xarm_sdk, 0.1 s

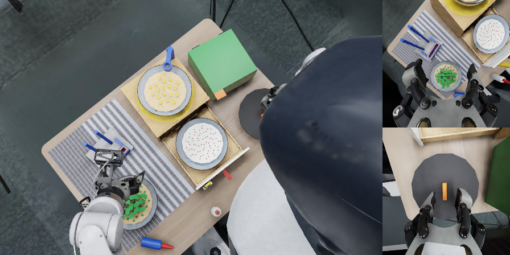R 216 -250 66, 8 52 -85, 99 -14 0, 49. L 347 242 200, 41 -41 -82, -71 -71 0, 97. Camera 176 135 1134, 15 -13 -98, -65 -76 0
right.set_servo_cartesian([215.9, -249.8, 66.4, 179.8, -31.8, 82.2])
right.set_gripper_position(349)
left.set_servo_cartesian([346.9, 242.3, 200.5, 179.9, -35.1, -44.8])
left.set_gripper_position(685)

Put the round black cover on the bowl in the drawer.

right.set_servo_cartesian([214.1, -245.1, 58.5, 180.2, -32.1, 81.9])
left.set_servo_cartesian([347.1, 242.5, 200.2, 179.8, -35.1, -44.7])
left.set_gripper_position(692)
